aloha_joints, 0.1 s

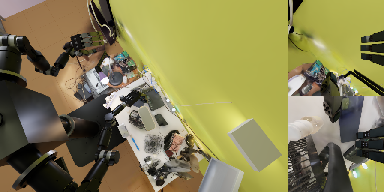R joints 120 -94 -136 -31 101 -36 -106, 449 -70 44, -11 -54 -84, -95 30 -7, 88, tips -112 -51 139, -141 -150 134, -114 -169 137, -90 -189 129. L joints -72 -79 -159 72 -138 -111 -36, 416 444 295, 78 2 -63, 63 -1 78, 114, tips -112 41 144, -161 174 130, -136 197 129, -109 216 121. Camera 393 -329 1278, 13 22 -97, 85 -52 0
[-1.260, -1.373, -2.770, 1.252, -2.400, -1.939, -0.627, 1.00, -0.112, 0.041, 0.144, -0.161, 0.174, 0.130, -0.136, 0.197, 0.129, -0.109, 0.216, 0.121, 2.096, -1.636, -2.369, -0.547, 1.768, -0.629, -1.852, 0.77, -0.112, -0.051, 0.139, -0.141, -0.150, 0.134, -0.114, -0.169, 0.137, -0.090, -0.189, 0.129]

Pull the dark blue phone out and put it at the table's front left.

[-1.262, -1.375, -2.770, 1.261, -2.399, -1.934, -0.633, 1.00, -0.112, 0.041, 0.144, -0.161, 0.174, 0.130, -0.135, 0.196, 0.130, -0.109, 0.215, 0.122, 2.092, -1.511, -2.487, -0.640, 1.709, -0.516, -1.682, 0.82, -0.112, -0.050, 0.140, -0.144, -0.154, 0.134, -0.118, -0.174, 0.136, -0.094, -0.194, 0.128]
